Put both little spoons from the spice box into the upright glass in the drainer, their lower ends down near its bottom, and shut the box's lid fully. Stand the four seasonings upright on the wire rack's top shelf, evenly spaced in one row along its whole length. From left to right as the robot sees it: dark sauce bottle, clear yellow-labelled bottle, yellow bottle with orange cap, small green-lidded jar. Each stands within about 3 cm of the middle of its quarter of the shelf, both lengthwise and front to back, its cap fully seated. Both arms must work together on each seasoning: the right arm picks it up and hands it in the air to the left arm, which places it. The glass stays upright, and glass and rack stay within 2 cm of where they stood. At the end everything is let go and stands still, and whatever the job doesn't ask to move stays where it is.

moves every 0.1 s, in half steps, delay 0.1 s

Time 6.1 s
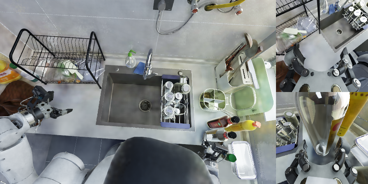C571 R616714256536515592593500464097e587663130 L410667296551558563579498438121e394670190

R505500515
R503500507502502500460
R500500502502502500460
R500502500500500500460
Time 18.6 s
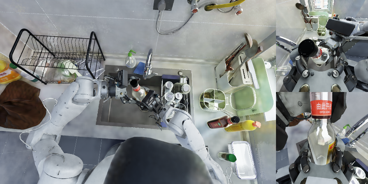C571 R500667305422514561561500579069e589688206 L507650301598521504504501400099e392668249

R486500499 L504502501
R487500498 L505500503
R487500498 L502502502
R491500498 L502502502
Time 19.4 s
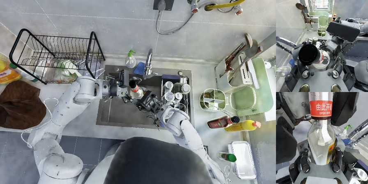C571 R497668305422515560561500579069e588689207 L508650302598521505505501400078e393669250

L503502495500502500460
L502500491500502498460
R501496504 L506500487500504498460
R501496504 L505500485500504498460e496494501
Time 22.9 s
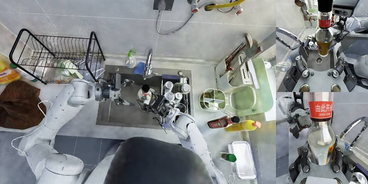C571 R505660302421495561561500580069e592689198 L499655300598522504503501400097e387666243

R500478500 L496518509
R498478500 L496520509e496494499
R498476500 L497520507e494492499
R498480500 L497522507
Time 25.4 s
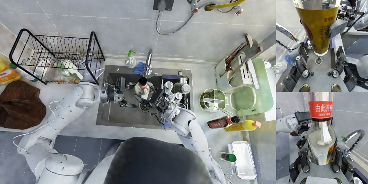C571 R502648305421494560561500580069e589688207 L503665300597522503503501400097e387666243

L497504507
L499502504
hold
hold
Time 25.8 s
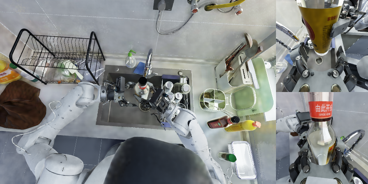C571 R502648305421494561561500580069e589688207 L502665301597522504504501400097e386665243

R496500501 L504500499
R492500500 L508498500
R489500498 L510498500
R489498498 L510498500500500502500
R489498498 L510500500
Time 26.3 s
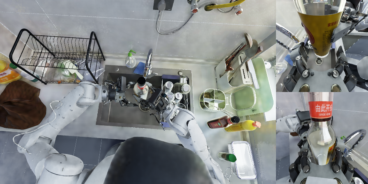C571 R501649305421495561561500579069e588688207 L504665301597523504504501400097e387666244

R491498498 L508498499
R491496498498500498490 L509498496e497492507
R491496498 L510498498e498492509
R489492496 L510498498
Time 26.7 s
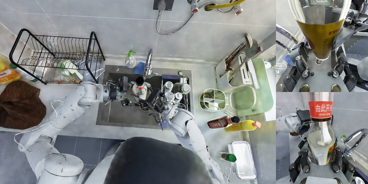C571 R499650305421496561561501579069e588688208 L505665302597523504504501400097e387665246

R489496498 L510498498
R489496498 L510498498
R491496498 L510498498
R494496499 L508498499
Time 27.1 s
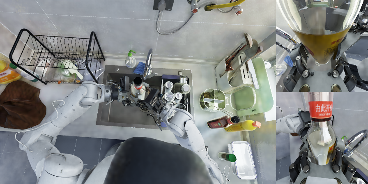C571 R498649305421496561561501579069e587689208 L507665301597523504504501400097e388666247

R496496499 L504498499
R498496498 L502500500500500500460
L502500500498500500460
R498496500 L500500500498500500460
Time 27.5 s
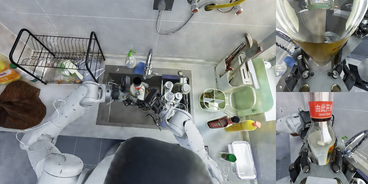C571 R497649305421496561561501579069e586689209 L508665301597523504504501400080e389666247

R498496500 L500500500500500500460
L500500498500500500460
L500500498500500500460
hold
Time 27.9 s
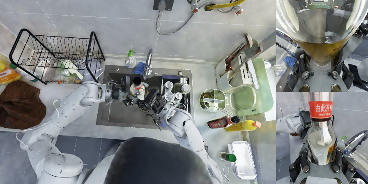C571 R497649305421496561561500579069e586689209 L508665302597523504504501400073e389666247

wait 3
R500498498500500498522
R500498498500500498522
R500498498500500500518
R503510504 L502494500
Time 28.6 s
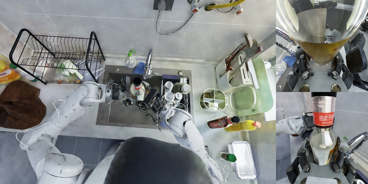C571 R496647304420496560561500580087e586689209 L508666302597524504504500400072e388666247

R503510504 L502494500
R502506502 L502496500
R502504500
R511502494 L492496500
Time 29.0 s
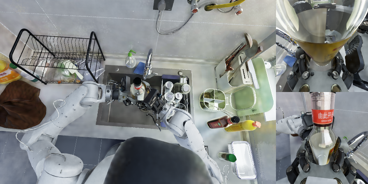C571 R497648304421496561561500579089e586689209 L508666302597524504504501400072e388666247

R520502486 L482494499500498500490
R525502481 L475496499
R525502481 L475496499500496500490
R525500481 L475498499
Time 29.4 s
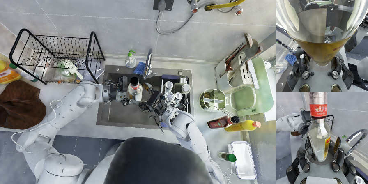C571 R500649302421496561561500579089e589688206 L504665302597524506506501400072e386663245

R525500481 L475496499
R521500484 L479498498500498500490
R520504488500502500516 L477496498500494500490
R521508490500504500516 L475494499500492500490
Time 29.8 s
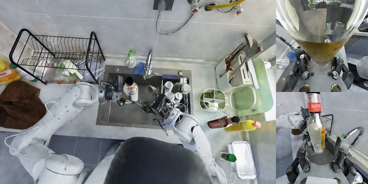C571 R505649299421496561561500579092e592688201 L499664302597524508508501400072e382660242

R523510492500504500510 L472492501500492500490
R523510492502504500500 L472492501500490500490
R523510492502506500500 L470492502500490500490
R522512490 L471494499500492500490
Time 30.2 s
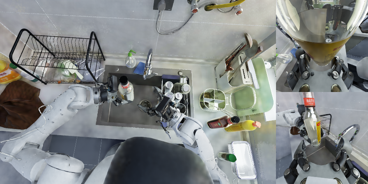C571 R509650297423496564564500577104e594688196 L494662302596524514515501401072e378657237

R523512492500504500500 L472494501500490500490
R521510492500506500500 L474494501500490500490
R521512492 L474494501500492500490
R521512494500504500500 L472494503500492500490
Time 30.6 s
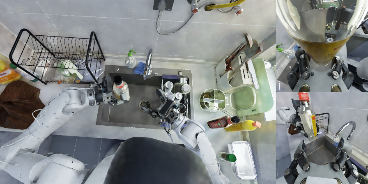C571 R513652296425495566566500575104e596687191 L488661303595524520521501402072e376655231

R522516496500504500500 L470496504500490500490
R521514494500504500500 L470496504500490500490
R521516494500504500500 L470496504498492500490
R521514494500504500500 L470494504500492500490
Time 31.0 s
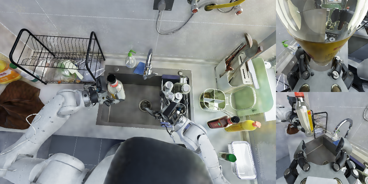C571 R518655295427495569569500573104e598687186 L482660304593524527527501404072e376656225

R521516494500504500500 L472494501500492500490
R519514494500504500500 L474496501500492500490
R519516494500504500500 L472496503500492500490
R519514494500504500500 L472494505500490500490
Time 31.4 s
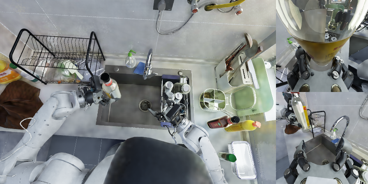C571 R522658294430494571571501570104e599686182 L477659305592524532533501406072e376657219

R521516494500506498500 L472494505500490500490
R521514494 L472494505500490500490
R522514496500504500500 L471494506500490500490
R522516496500504500500 L471492506500492500490
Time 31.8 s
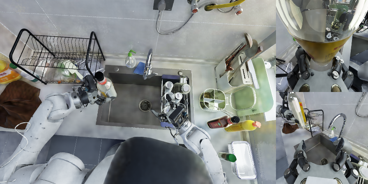C571 R526660293432494573573500568104e600684178 L471657306589524539540501408072e377659214

R522518496498504500500 L471494508500492500490
R520518496498504500500 L473496507500492502490
R519516494500506498500 L473496507500490502490
R521518494 L473492507500490500490
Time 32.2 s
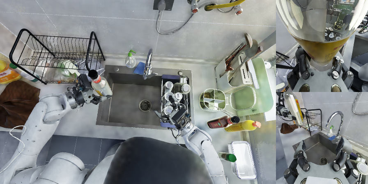C571 R530663293434494575575500566104e601683174 L465656308587524544545501411072e378659211

R521516494500504500500 L473492507500490500490
R521516494500506500500 L471492509500490500490
R521518494498506500500 L471492509500490500490
R521518494498504500500 L471492509500490500490
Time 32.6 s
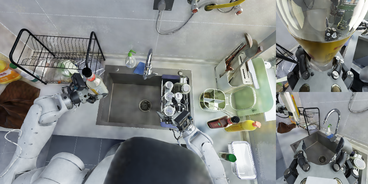C571 R534666292437494578578500563104e602681170 L460654310583524550551501414072e379660207

R520516496500504498500 L473492509500490500490
R520516496500506498500 L475492507500492500490
R519516494 L475492509500492500490
R521516492498506500500 L474492511498490502490
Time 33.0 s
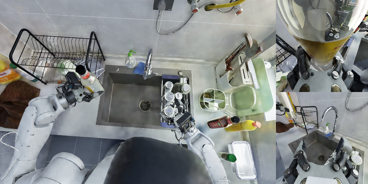C571 R538668291440494580580500560104e602680166 L455652312580523555556501417072e380661205

R521516492498506498500 L472492513498490502490
R521516492498506498500 L472490511500490500490
R521514492 L472492513500490500490
R519514492500506500500 L470492514500490500490
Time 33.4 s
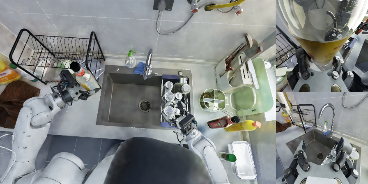C571 R542671289443495582582500557104e603678162 L450650314576524560562501421072e380661204

R521516494500506500500 L470492514500490500490
R519516492498504500500 L468494516498490500490
R521516492498506498500 L468496516498490500490
R519516492500506498500 L467494518500488500490
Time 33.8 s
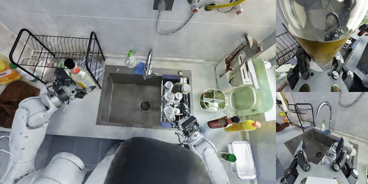C571 R546674288447495584584501553104e603676159 L446648316573524564566501425071e380661204

R519514490500506498500 L467494518500488500490
R521514490498506500500 L467494520498488500490
R521516490498506500500 L467492520498490500490
R521514490500506498500 L467490520500490500490
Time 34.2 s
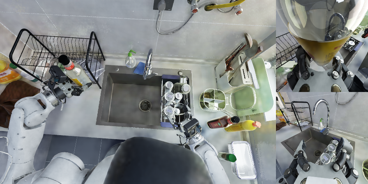C571 R550677286450496587587500550104e603674156 L441647319568524569571500430071e380661204

R521516490500506498500 L467490520500488500490
R519514492498506500500 L469492518500490502490
R521514492498506500500 L469494518500490502490
R521514490498506498500 L468494522500490500490
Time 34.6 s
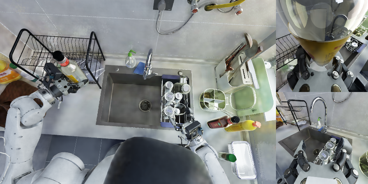C571 R554679285454496589589500546104e603672152 L436645322564524573575501434071e380661204

R520516488498508498500 L470494522500490500490
R520514488498506500500 L470492522500488500490
R518512488498506500500 L469492520500488500490
R521512490498506498500 L467494520500490500490
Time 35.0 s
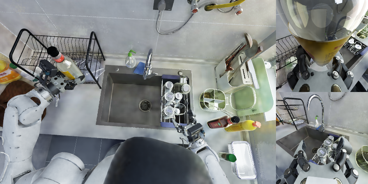C571 R558682283458498591591501542104e602670149 L431643325559524577579500439071e380661206

R520514488500506498500 L468494522500490502490
R518510488500506500500 L468494522498490502490
R520514488498508500500 L470494522500490500490
R521512490498508500500 L470494522500490500490
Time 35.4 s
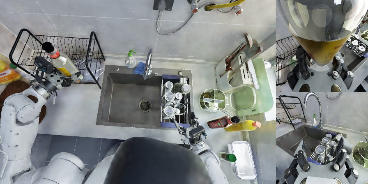C571 R562684280462498593593500538104e602668146 L427642329554524580583501444071e379660208

R520512488498506500500 L470496522500490500490
R520512488498506500500 L470496522500490500490
R522514488498508498500 L468496522500490500490
R522512488498508498500 L470498524500490500490
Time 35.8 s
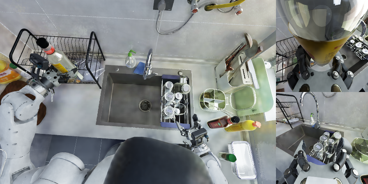C571 R566686278467500594594500533104e601666143 L422640333549524584586501449071e378660209

R520512488498508500500 L470498524500490500490
R518510488500508500500 L472496522500490500490
R518510488500506500500 L472498522500490500490
R522512488498506500500 L472500524500490500490
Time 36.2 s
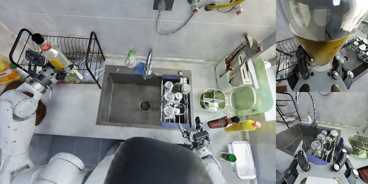C571 R570688276472500596596500528104e599665141 L417640337544524587589501454071e378659211

R522512488498508500500 L470502524500490500490
R520512488498508500500 L472500524500490500490
R522512488498508500500 L470500524500490500490e492486510
R522512490498508500500 L470500524500492500490e492486510
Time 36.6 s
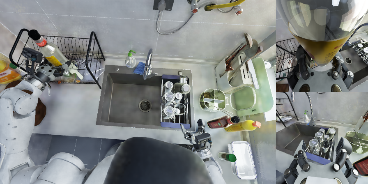C571 R574690274476501597597500524104e598663138 L413639341539523589592501460071e377658213

R522512488498508498500 L470504522498490500490
R520510488498506498500 L470504522498490500490
R520510488498506500500 L473502521500492500490
R522512490498508500500 L470504524500490500490
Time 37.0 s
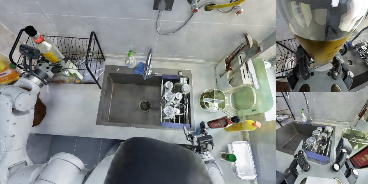C571 R578692272481503598598500519104e596662136 L409640345534524591594500465071e376656215

R522512490498508500500 L470506524500490500490
R522512490500508500500 L472504524500490502490
R524512489500508500500 L472504524500490500490
R524512487498508500500 L472504522500492500490
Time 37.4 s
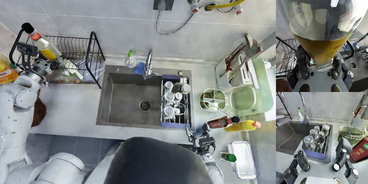C571 R582695270486503599599500514104e595661134 L404640349528524593596500471071e375655217

R522512488498508500500 L470506522500490500490
R521512490498506500500 L472504522500490500490
R522512490498506500500 L473506521500492502490
R523510492498508500500 L472508524500490502490
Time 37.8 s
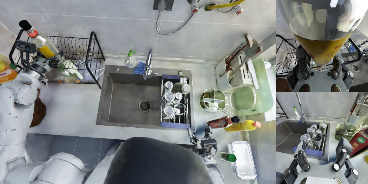C571 R586697267490505599600500510104e593661133 L400641353523524594597500476071e375654219

R523512492498508500500 L470510524500490500490
R523512492498508500500 L472508522500492500490
R524512489498508500500 L470508522500490500490
R522510490498508500500 L472508522500490500490
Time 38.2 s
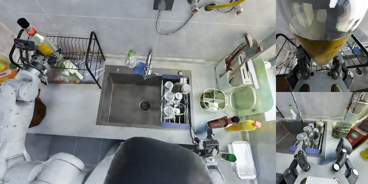C571 R590699266495506600600500505104e592661132 L396643357518524595598500482071e374653222

R524512489498508500500 L472510522500490502490
R523512492500506500500 L472508522500490502490
R523512492500506500500 L473510521498490500490
R523512494498508500500 L473512519500490500490
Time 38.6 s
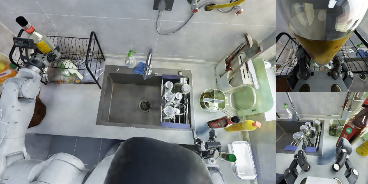C571 R595701264500507600600500500104e591660131 L391645361512524596599500488071e373651224

R524510496498508500500 L473512519500490500490
R523512494498508500500 L471514520500490502490
R525512493498508500500 L472512522500490502490
R525510493498508500500 L472514522500488500490
